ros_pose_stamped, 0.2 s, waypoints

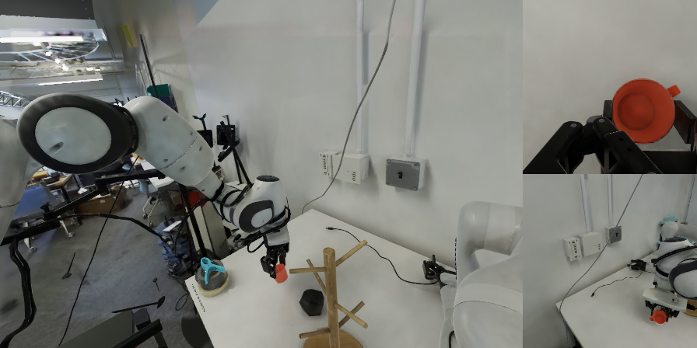R 612 73 88, -2 3 -100, 94 34 -1, 58. Camera 317 -420 641, 48 81 -32, 82 -55 -15
pose: {position: {x: 0.6123, y: 0.0733, z: 0.0882}, orientation: {x: -0.576, y: -0.817, z: -0.007, w: 0.019}}
gripper: {position: 0.0579}

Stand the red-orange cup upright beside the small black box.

pose: {position: {x: 0.6344, y: 0.0598, z: 0.0876}, orientation: {x: -0.520, y: -0.844, z: -0.066, w: 0.115}}
gripper: {position: 0.0183}
